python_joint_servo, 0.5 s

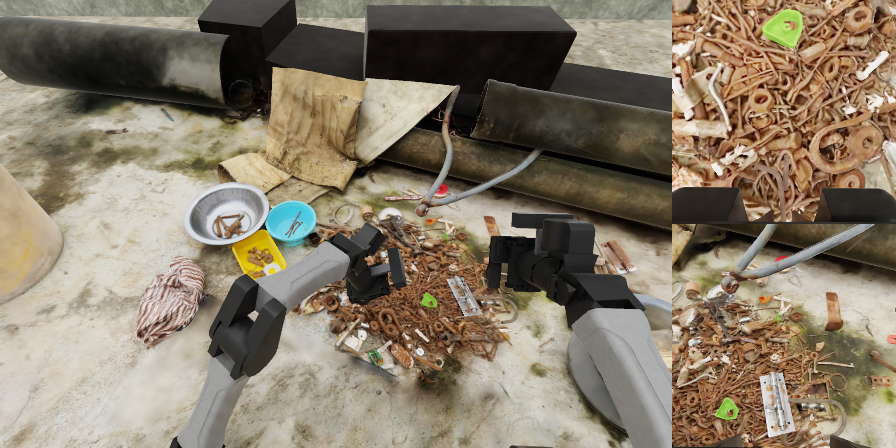R joints 0 72 71 -41 0 0, 338 -304 231, 74 1 -67, 1 -100 0, 74. L joints -38 130 108 -49 18 45, 369 -13 47, 5 -42 -90, -100 -8 -2, 15. Camera -51 34 848, 64 3 -76, 3 -100 -1
right.servo_j([0.002, 1.263, 1.242, -0.718, -0.008, -0.007])
right.gripper.move(0.074)
left.servo_j([-0.666, 2.265, 1.880, -0.863, 0.308, 0.778])
left.gripper.move(0.015)

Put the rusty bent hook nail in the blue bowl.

left.servo_j([-0.667, 2.298, 1.876, -0.855, 0.308, 0.778])
